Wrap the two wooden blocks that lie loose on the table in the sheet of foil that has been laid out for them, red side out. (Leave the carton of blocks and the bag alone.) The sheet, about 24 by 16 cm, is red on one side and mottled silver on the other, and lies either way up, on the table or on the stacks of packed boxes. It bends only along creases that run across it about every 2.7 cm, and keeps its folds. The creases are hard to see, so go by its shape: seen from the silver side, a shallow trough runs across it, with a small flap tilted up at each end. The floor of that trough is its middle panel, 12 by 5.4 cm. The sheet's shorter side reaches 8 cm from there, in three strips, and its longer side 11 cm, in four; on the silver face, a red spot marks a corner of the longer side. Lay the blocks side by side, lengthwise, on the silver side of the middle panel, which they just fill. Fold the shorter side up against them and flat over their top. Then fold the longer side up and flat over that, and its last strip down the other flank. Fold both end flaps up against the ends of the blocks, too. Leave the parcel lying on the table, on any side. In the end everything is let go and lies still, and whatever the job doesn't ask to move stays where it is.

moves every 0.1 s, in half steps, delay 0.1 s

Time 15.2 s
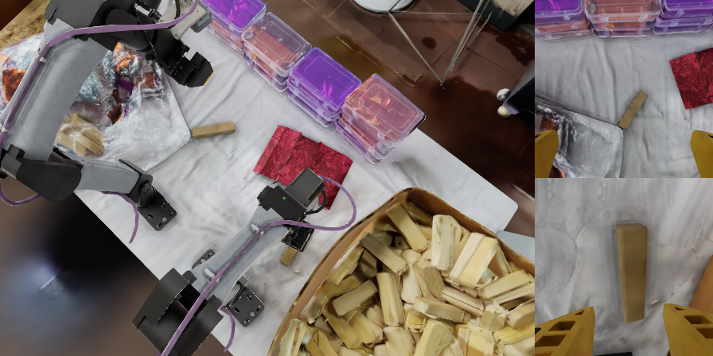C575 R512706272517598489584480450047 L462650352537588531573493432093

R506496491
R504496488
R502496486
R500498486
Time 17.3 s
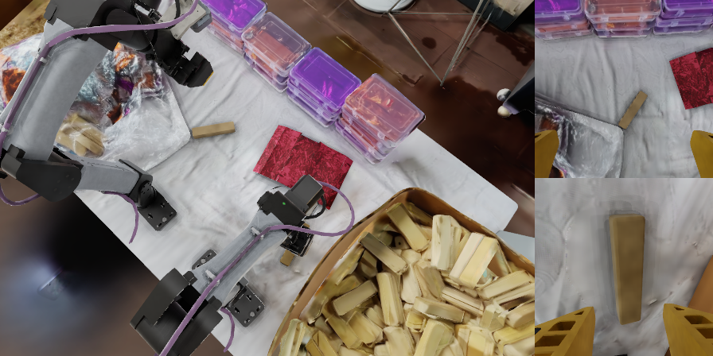C575 R512710268517598486584478451047 L462650352537588531573493432093

R528560505507496493500
R528554513507496493500
R525536518507496493500
R521520518507496495500
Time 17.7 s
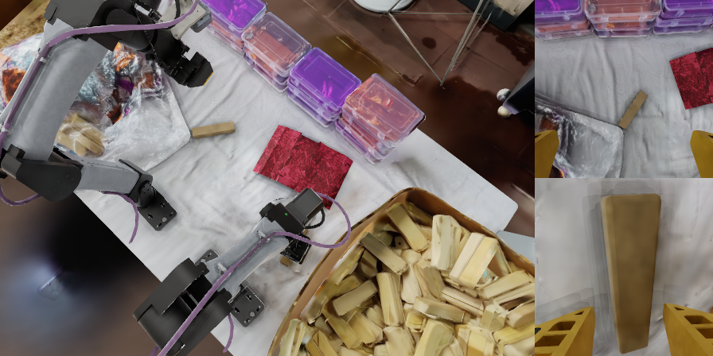C575 R512719265517598486584478451047 L462650352537588531573493432093

R517510517507498495500
R512510512
R508510511502498498471
R507510509502498500471
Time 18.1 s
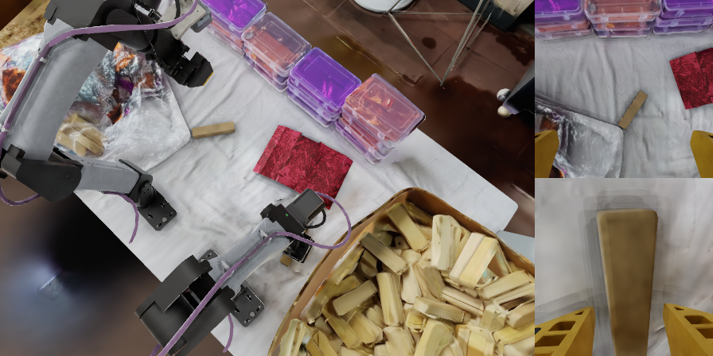C575 R514720266519597488584477451040 L462650352537588531573493432093

R505508507502498500485
R505506507502498500490
R505506507502498500490
R503506507502498500490
R490478521 L482508521494510509500
R478448535 L463516542491520517500
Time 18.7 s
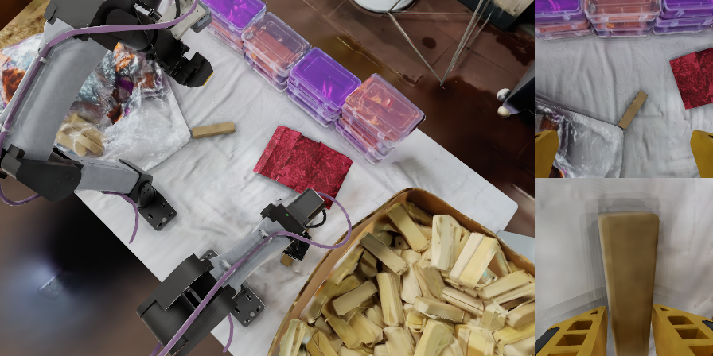C575 R514720266519597488584477451028 L462651352537588530572494431093

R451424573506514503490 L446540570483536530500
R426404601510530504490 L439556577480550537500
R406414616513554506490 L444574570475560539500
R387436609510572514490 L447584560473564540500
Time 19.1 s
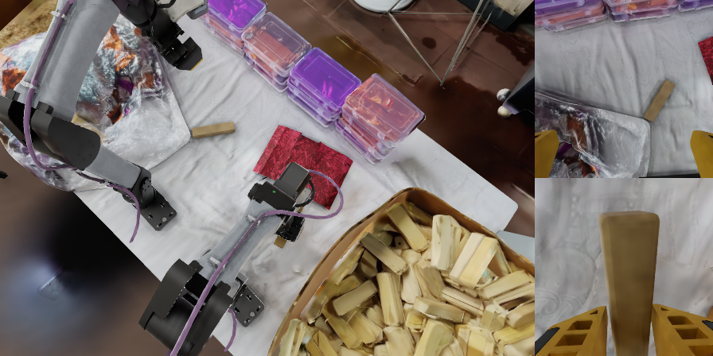C575 R508710280521598493584478451028 L453659367526595520565498424093

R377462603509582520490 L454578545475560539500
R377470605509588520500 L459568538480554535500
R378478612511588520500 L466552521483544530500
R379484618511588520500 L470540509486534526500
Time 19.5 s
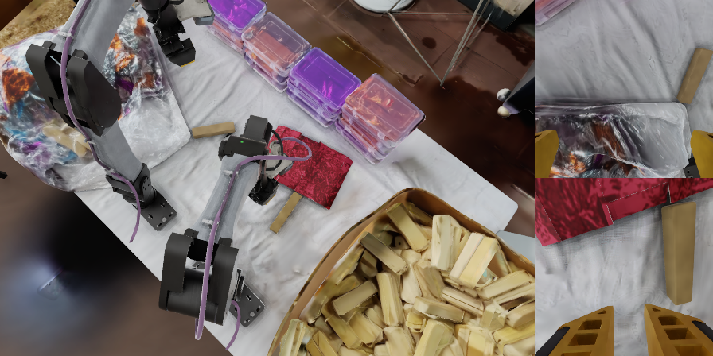C575 R492704302513599494568487428018 L448673378512599504543498410093

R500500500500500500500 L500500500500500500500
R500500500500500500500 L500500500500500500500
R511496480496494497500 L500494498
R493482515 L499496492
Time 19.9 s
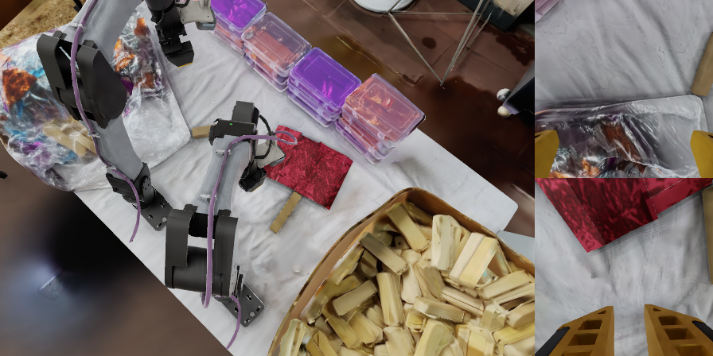C575 R488706308508599494557490419018 L447677381507600502537500407093

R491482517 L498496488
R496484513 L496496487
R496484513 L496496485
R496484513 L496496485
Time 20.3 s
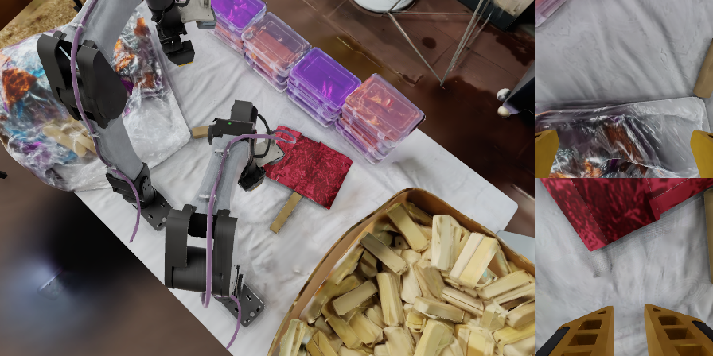C575 R487706309509599495558491419018 L447677381507600503537500407093

R496488510 L496496485
R498494500 L496496485
R499500492 L496496485
R500500490 L498496488
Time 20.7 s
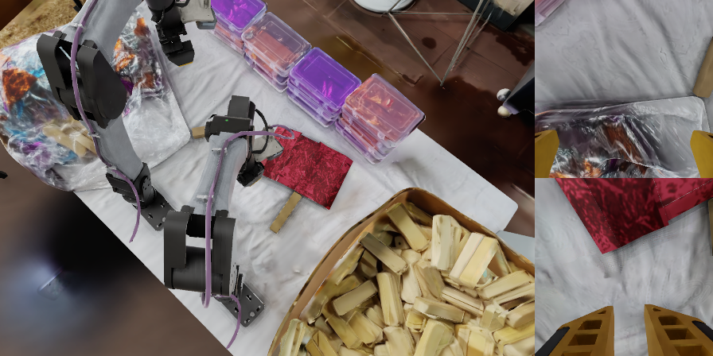C575 R486704311509600497558492419018 L447677381507600503537500407093

R501500494 L500496490
L501496494
L501496496
L500496498
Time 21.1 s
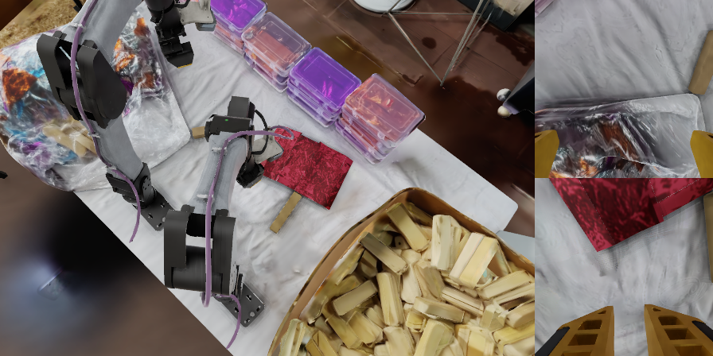C575 R486704310510599496558491419018 L447677379507600501537498407093

L500496500
L500496500
hold
hold
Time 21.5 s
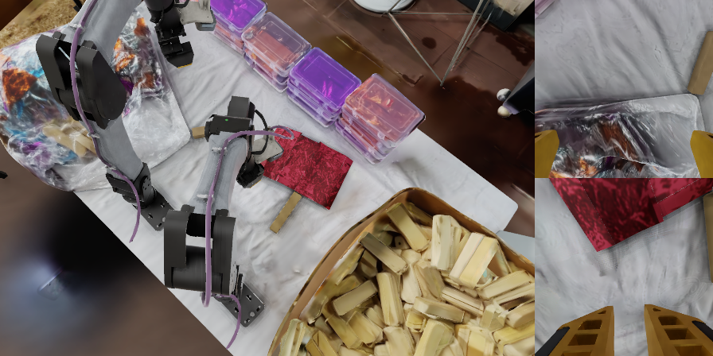C575 R486704310510599496558491419018 L447677379507600501537498407093

hold
hold
R521500481501490504510
R544498465503480507510
R571498439506464513522
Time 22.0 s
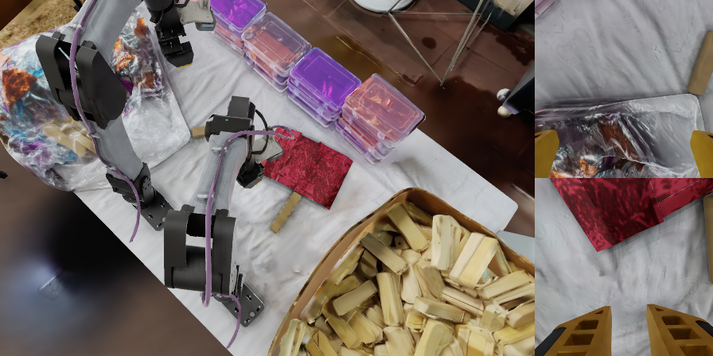C575 R489704309510599495560490421027 L447677379507600501537498407093

R588496419510452516516
R579494426513444518519
R567498440515440519511
R543506460514448514512
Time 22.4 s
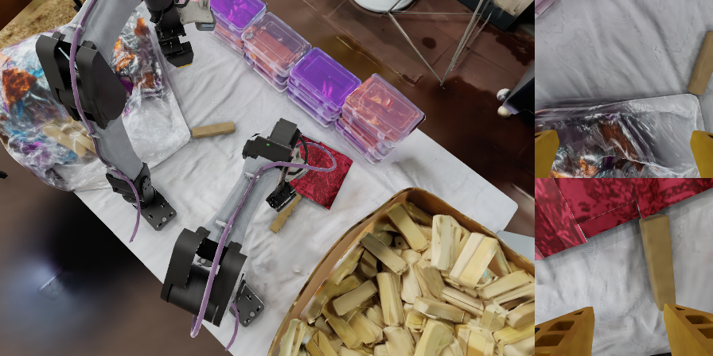C575 R503703296505600495569493428050 L447677379507600501537498407093

R529512470514458512506
R508508489515470509500
R498504500515480507500
R492500509513486504500
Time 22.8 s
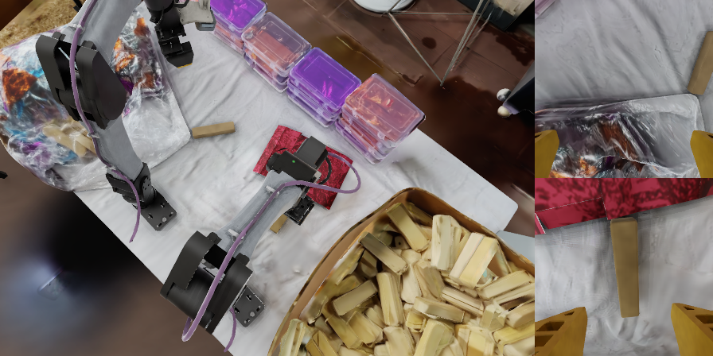C575 R509704290501600495580497440059 L447677379507600501537498407093

R490500509513492504500
R491500507514494502500
R491500507514496502500
R493500505512498502500
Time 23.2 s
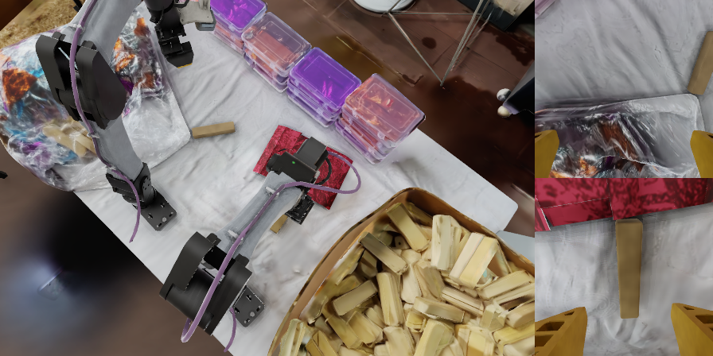C575 R509704290500600497582498443059 L447677379507600501537498407093

R497500506508500501500
R499502504
hold
hold
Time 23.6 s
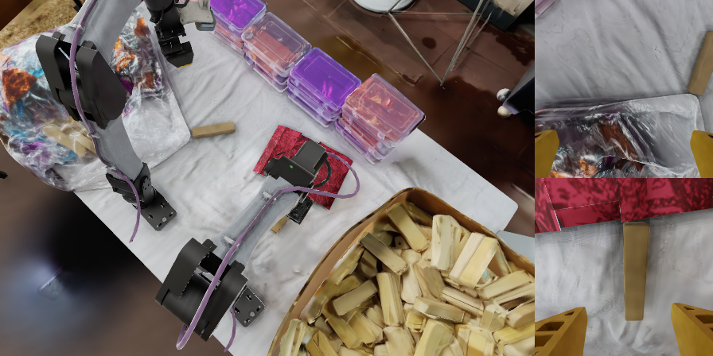C575 R508704291500600502583501444059 L447677379507600501537498407093

hold
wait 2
R503522492498502502500
R506546487496504501500
R507568485496502501500
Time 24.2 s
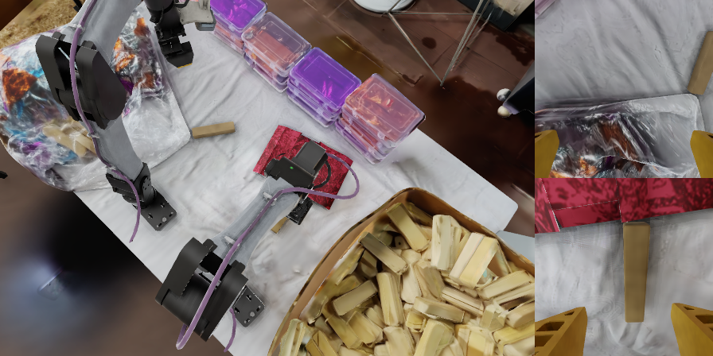C575 R508706289499600502582502443059 L447677379507600501537498407093

R510578489496502501500
R511576498
R512568502
R511544508
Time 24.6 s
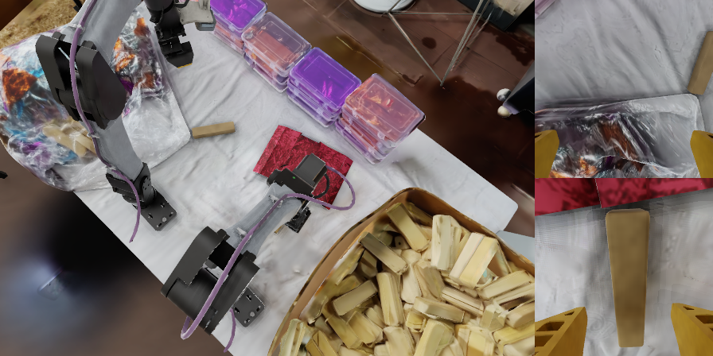C575 R508717287498600500581502441059 L447677379507600501537498407093

R509526508
R507514505
R504512501
R500512498495498503460
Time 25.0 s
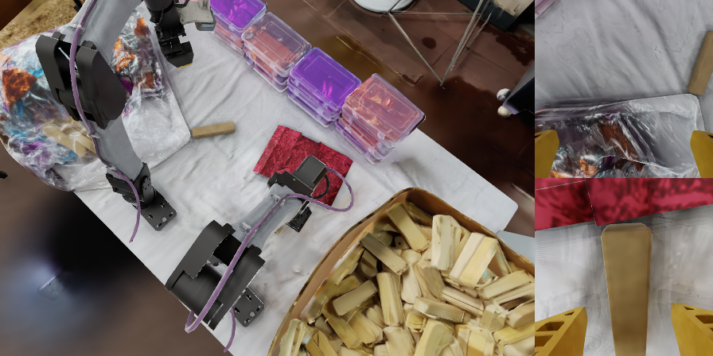C575 R509718288500600502581502442059 L447677379507600501537498407093

R499512496493498503460
R499510496495498503474
R500508498496498501490
R500508498496498501491
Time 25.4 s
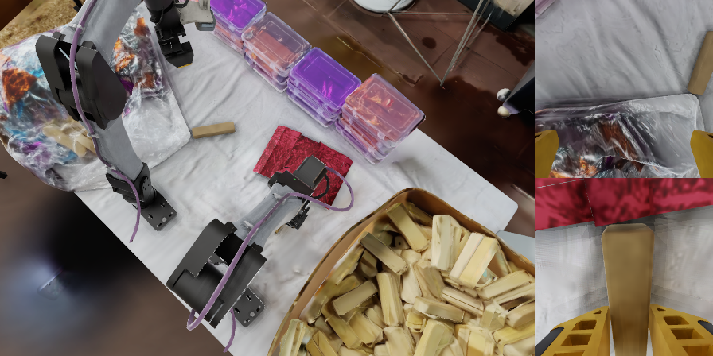C575 R509719288499600502581502442024 L447677379507600501537498407093

R500508498496498501491
R497500493
R496492489
R483462493498500502490
R470430497499502504490
R442410521516516515490
R422396554537532522490
R402410579550544531490
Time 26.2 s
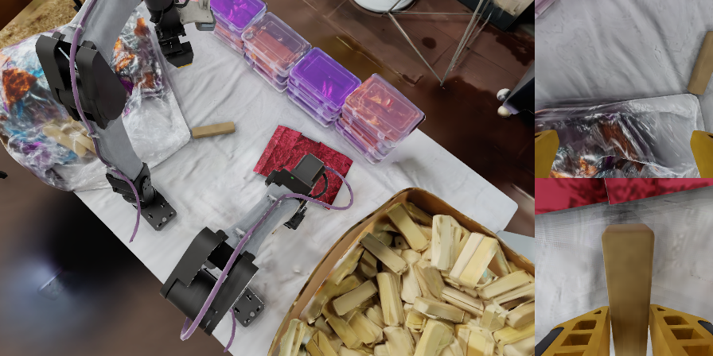C575 R506713289496600504580505440024 L447677379507600501537498407093

R390428591554552539490
R386448601556556544490
R387464607557558546490
R394474614562560545490
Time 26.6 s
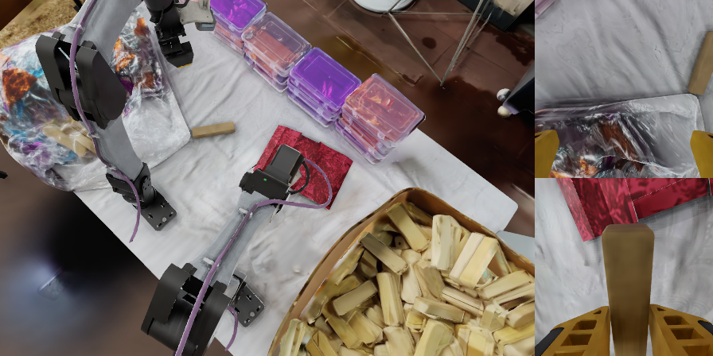C575 R491704300485595528564531429024 L447677379507600501537498407093

R402472628566562543490
R410472637572562542490
R417466648576564543490
R433466647573560538490
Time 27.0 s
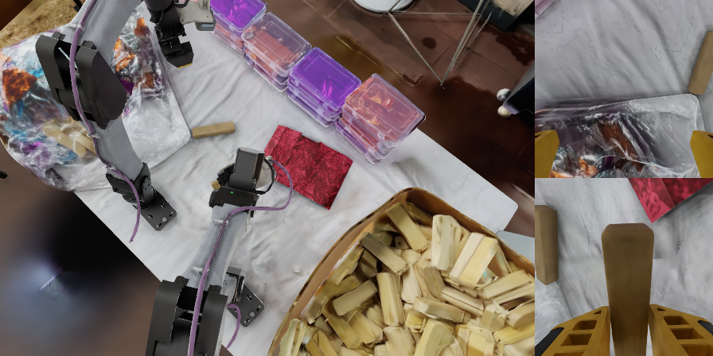C575 R475708311478583552538556426024 L447677379507600501537498407093

R448466643567558533490
R471468625555546523490
R485464605548534516490
R499452581539524508490
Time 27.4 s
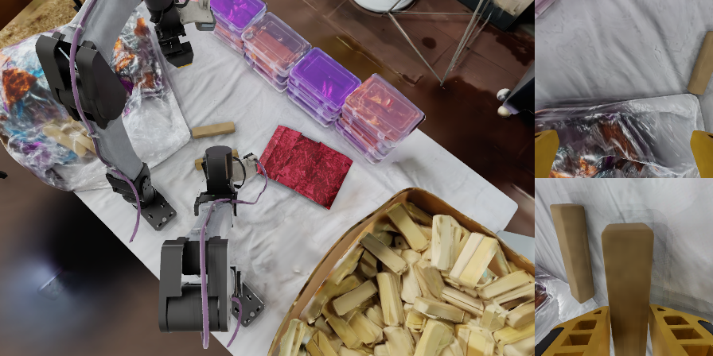C575 R466714325480570569515571432024 L447677379507600501537498407093

R501448557534516506490
R499448542528510503490
R496454534522506502490
R495462528518506501490
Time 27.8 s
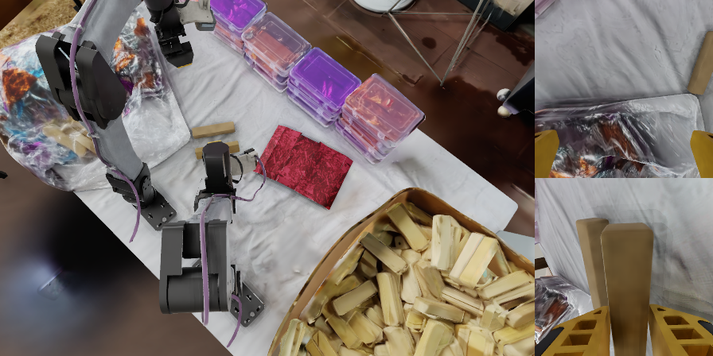C575 R466712330483564575510577437024 L447677379507600501537498407093

R496464524516504501490
R496466522514504502490
R501472518512504502490
R500478514510502502490
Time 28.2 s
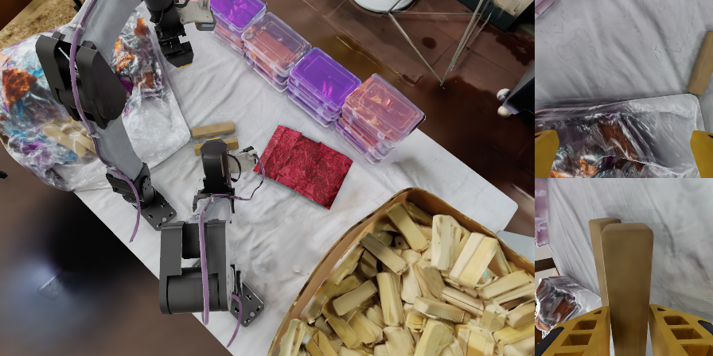C575 R466710331485561578508579440024 L447677379507600501537498407093

R498480512508500499490
R499486508
R499490506
R499490504
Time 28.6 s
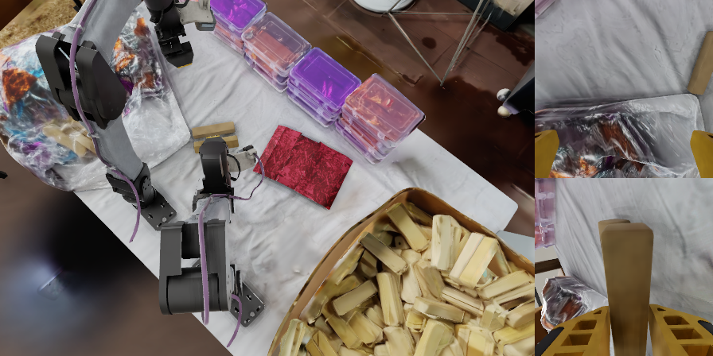C575 R466709332485559580507581442024 L447677379507600501537498407093

R499490504
R499492504
hold
hold
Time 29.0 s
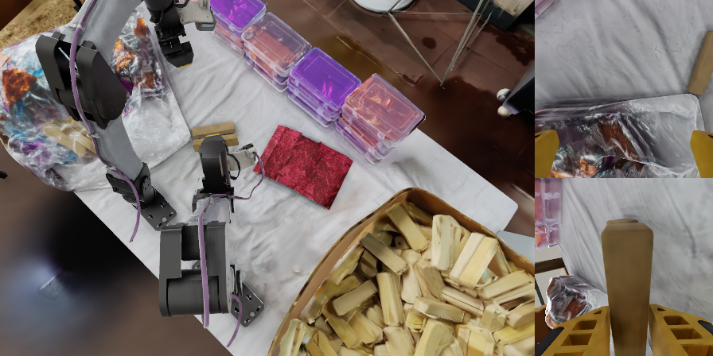C575 R466707333485557581507582443024 L447677379507600501537498407093

R500504498
R500504498
R500504498
R500504498
R500504498
R500504498
R500504498
R500504498
R492520511
R486538524
R486552526
R490556521
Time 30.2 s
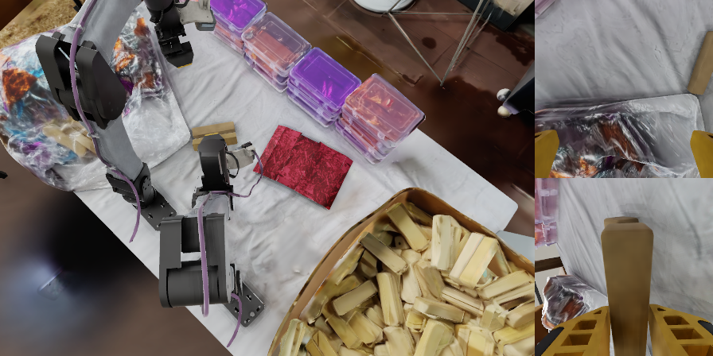C575 R465710334484558580509581443024 L447677379507600501537498407093

R498530514
R500510512506504503490
R501506504
R502510500
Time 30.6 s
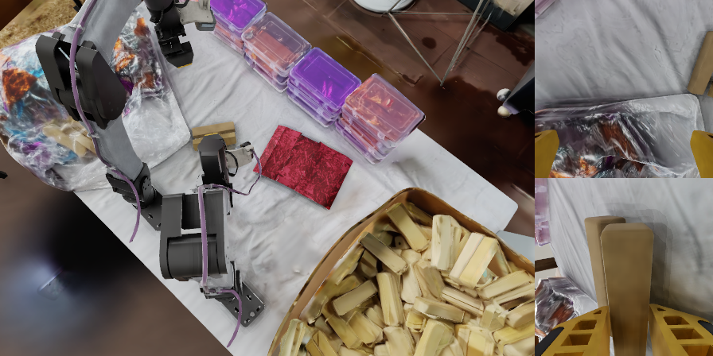C575 R464714337484557581509582444024 L447677379507600501537498407093

R500510500498504502514
R500508502496504501508
R500506500491502503510
R501508496486502502500
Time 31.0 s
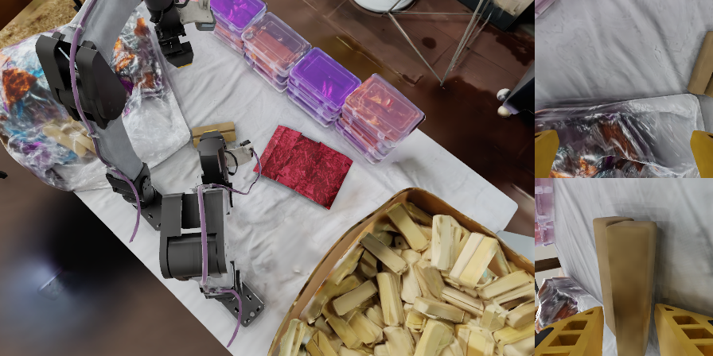C575 R464713338485556582509583445034 L447677379507600501537498407093

R502512490478502500510
R503512484472502499508
R504508478468502497511
R505512472464502496507
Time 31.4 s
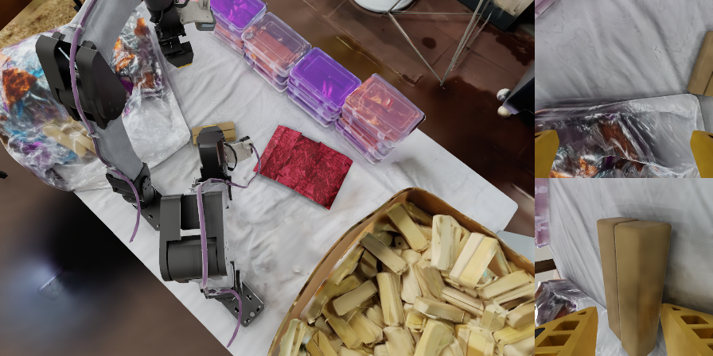C575 R463713339485560578510580440044 L447677379507600501537498407093

R506516464466502496506
R507518459468502497500
R508518451476502498500
R508514451482502497500
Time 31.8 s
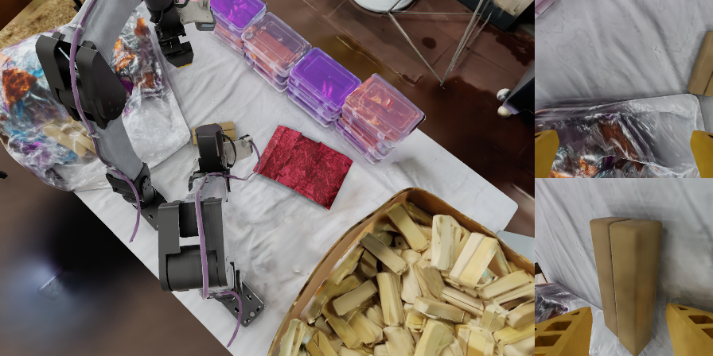C575 R464713338486569571511572432051 L447677379507600501537498407093

R508504453488502498500
R510504449488502498500
R508516451486502498500
R508524455486502498500
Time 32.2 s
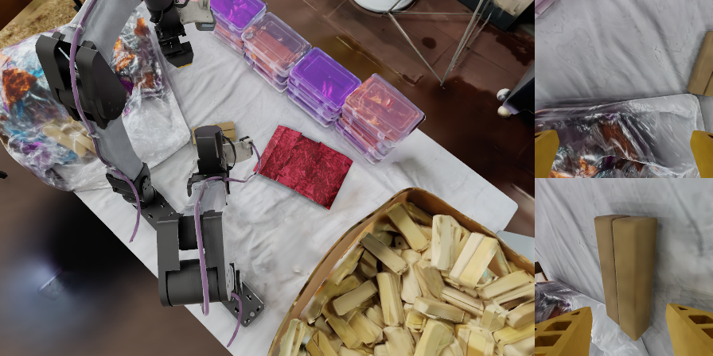C575 R464709336486569571511573432051 L447677379507600501537498407093

R508530461484502497500
R508530463484502497500
R506526466486502500500
R507524469488502498500
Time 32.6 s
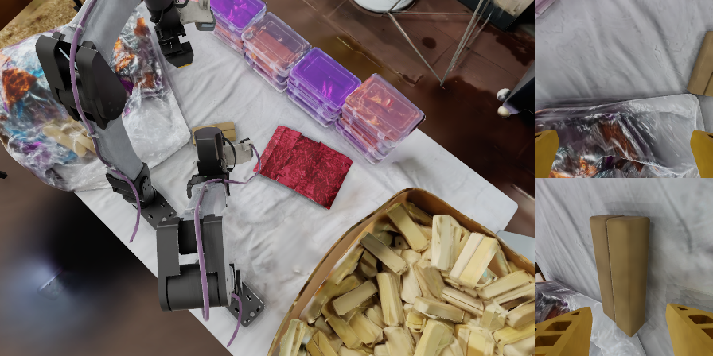C575 R464710334486570570511571431051 L447677379507600501537498407093

R505520472490502498500
R505512481494502499500
R503504492
hold
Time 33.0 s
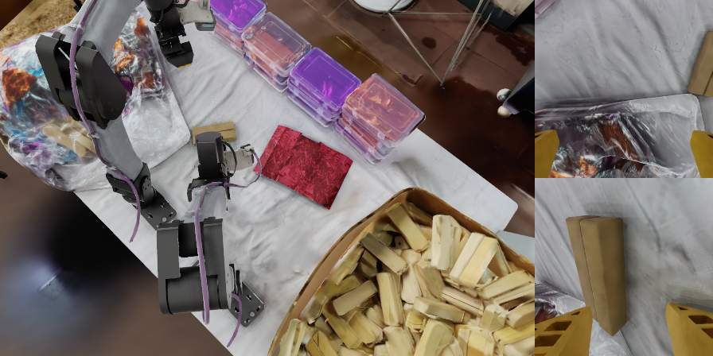C575 R465713331487573567511568428051 L447677379507600501537498407093

hold
hold
R502488500490500500483
R502478498480500497483
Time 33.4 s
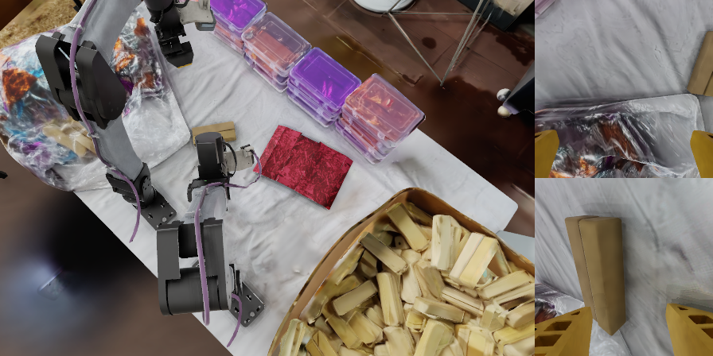C575 R465713330488574566511568427048 L447677379507600501537498407093

R500466512468500495472
R495456530464500494481
R494472536459500493474
R494508525451500492483
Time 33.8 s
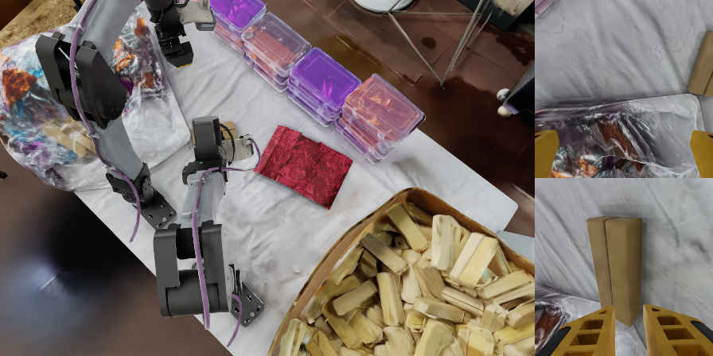C575 R465705335489580559512560421011 L447677379507600501537498407093

R492540509449498492500
R492546501455498492500
R494536497468498495500
R494528499478500496500
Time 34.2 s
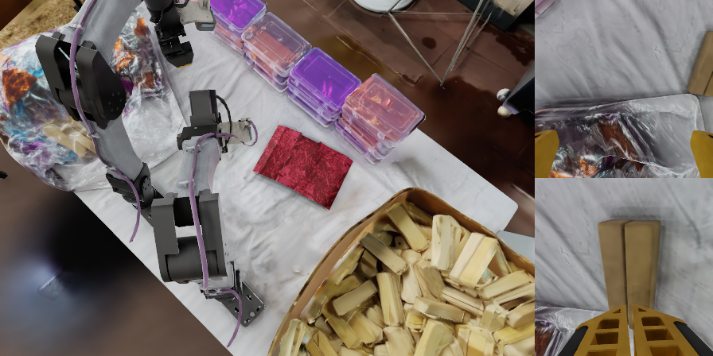C575 R464707341492590543513544411000 L447677379507600501537498407093

R494522497486500498500
R494516501490500498500
R495512505492498499500
R495512507494498499500
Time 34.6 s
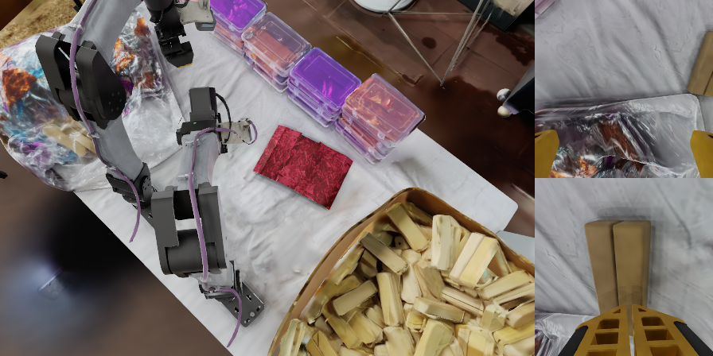C575 R464709340493592539514540409000 L447677379507600501537498407093

R495512507
R495512507
R495510505
R495504503
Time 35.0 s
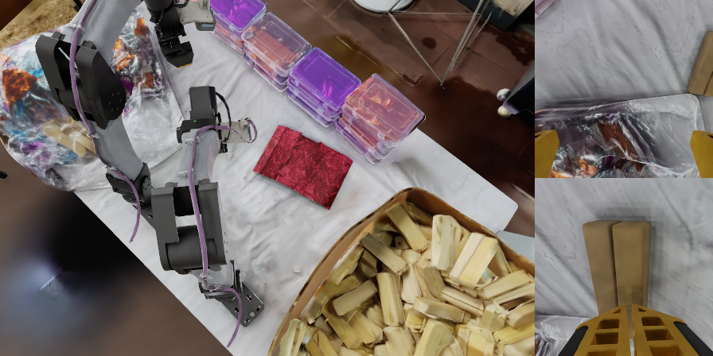C575 R464710340493592537514538409000 L447677379507600501537498407093

hold
hold
hold
hold
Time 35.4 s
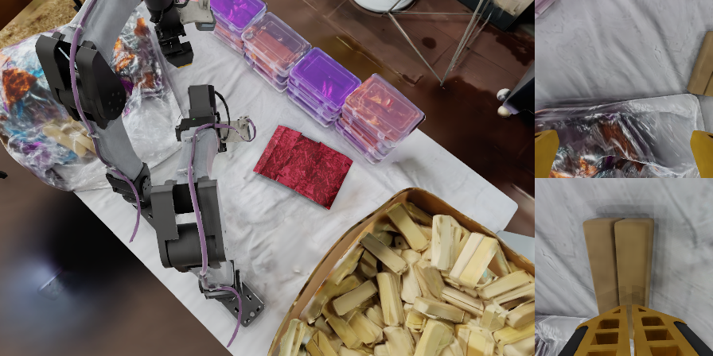C575 R463710341493593537515537408000 L447677379507600501537498407093

R500510502
R499516506
R499520508
R498520510
R498514510
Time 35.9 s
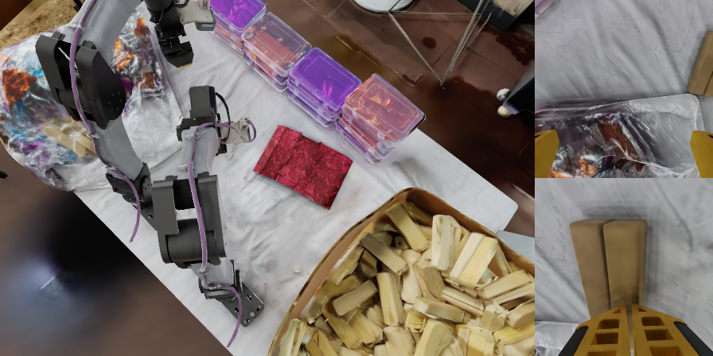C575 R463713340493594534515535407000 L447677379507600501537498407093

R498512510506500501500
R499514506
R500514502
R500514500
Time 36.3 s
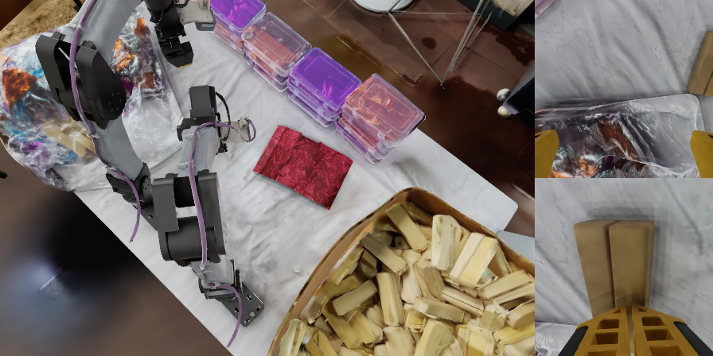C575 R463713341493593536515536408000 L447677379507600501537498407093

R500514498
R501514492
R502514488
R504512478
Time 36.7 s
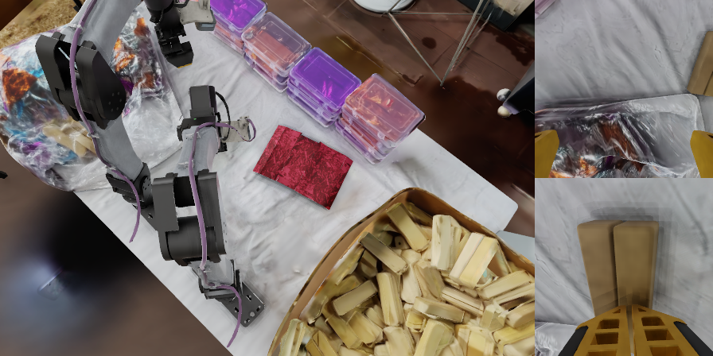C575 R463713342493593537515537408000 L447677379507600501537498407093

R505512470
R506512463
R509512457
R510510451
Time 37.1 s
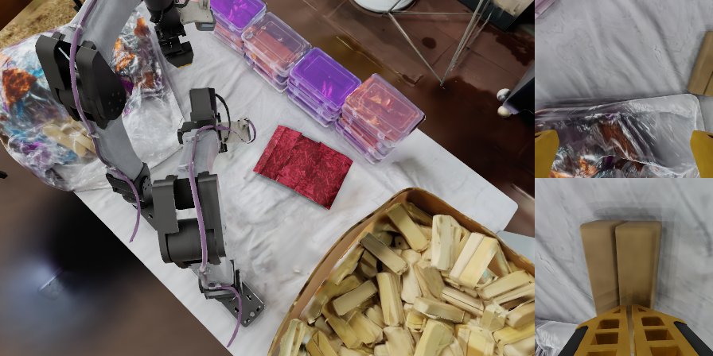C575 R463713342492591540514540410000 L447677379507600501537498407093

R511512445492500499500
R512512441490500498500
R512512439490500500500
R512512437490500500500
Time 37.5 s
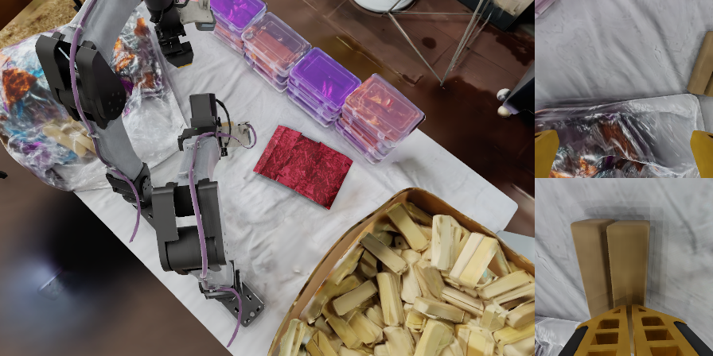C575 R464713339492591541514542410000 L447677379507600501537498407093

R514512438490500500500
R512504439492500499500
R511492445
R511472455
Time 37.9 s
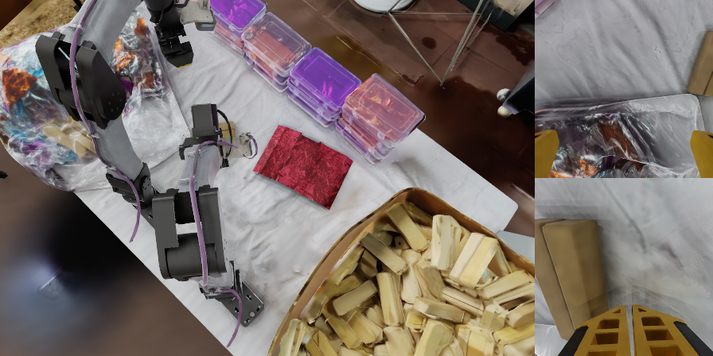C575 R464716331493593535515536408000 L447677379507600501537498407093

R512460463
R511470469
R509482473
R508494477
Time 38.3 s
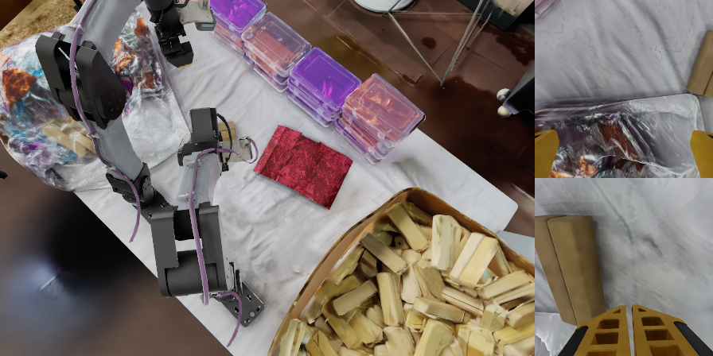C575 R465712329493593537515538409000 L447677379507600501537498407093

R508496479
R507494481
R507494481
R506492487
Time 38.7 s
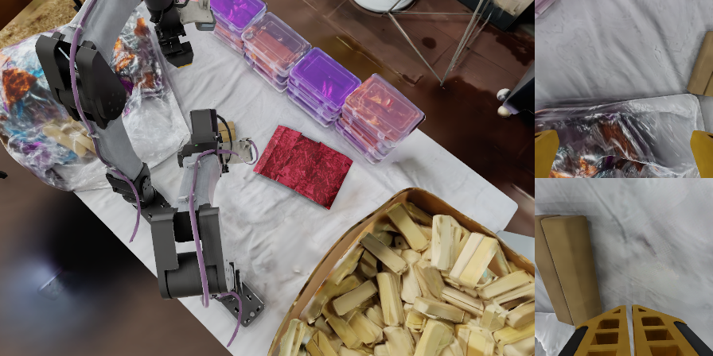C575 R465713327493593536515537408000 L447677379507600501537498407093

R505492495
R504496499
R504500499
hold
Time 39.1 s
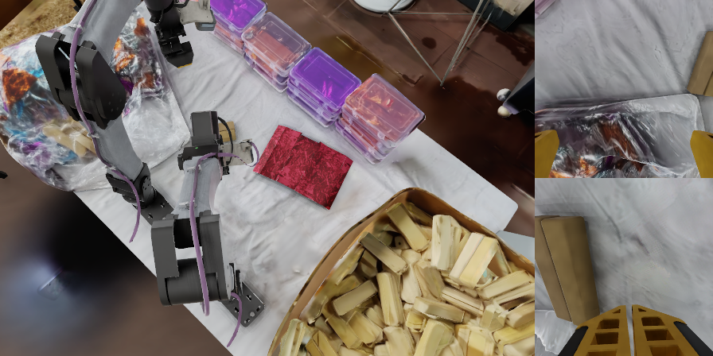C575 R466712326493593536515537408000 L447677379507600501537498407093

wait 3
R495500517
R492498533
R488498561
R482498584
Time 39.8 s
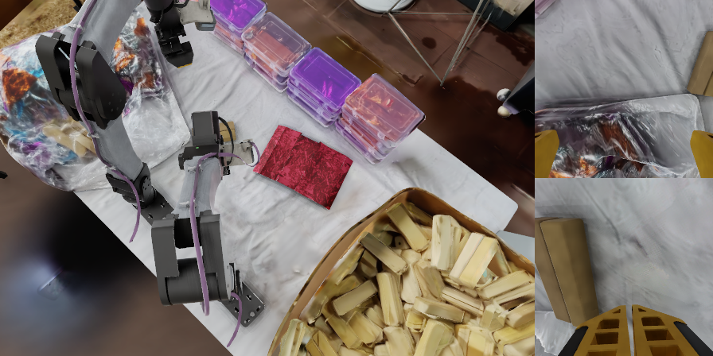C575 R466711327493593536515537408000 L447677379507600501537498407093

R480506586
R480512574
R486520550
R488526537
